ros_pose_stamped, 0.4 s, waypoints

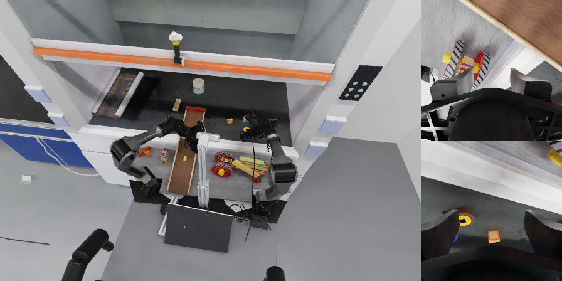R 294 -175 108, 31 30 -90, -47 87 13, 77. L 195 68 105, 14 -45 -88, 89 46 -9, 57. Camera -461 -101 1108, 57 10 -82, 17 -98 1
right_pose: {position: {x: 0.2939, y: -0.1754, z: 0.1084}, orientation: {x: -0.226, y: 0.949, z: 0.113, w: 0.190}}
right_gripper: {position: 0.0773}
left_pose: {position: {x: 0.1953, y: 0.0677, z: 0.1047}, orientation: {x: 0.496, y: 0.834, z: -0.162, w: 0.181}}
left_gripper: {position: 0.0567}

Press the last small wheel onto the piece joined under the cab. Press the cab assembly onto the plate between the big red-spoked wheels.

right_pose: {position: {x: 0.3585, y: -0.1820, z: 0.0917}, orientation: {x: -0.154, y: 0.966, z: 0.049, w: 0.203}}
right_gripper: {position: 0.0780}
left_pose: {position: {x: 0.2014, y: 0.1044, z: 0.0983}, orientation: {x: 0.416, y: 0.881, z: -0.131, w: 0.186}}
left_gripper: {position: 0.0578}
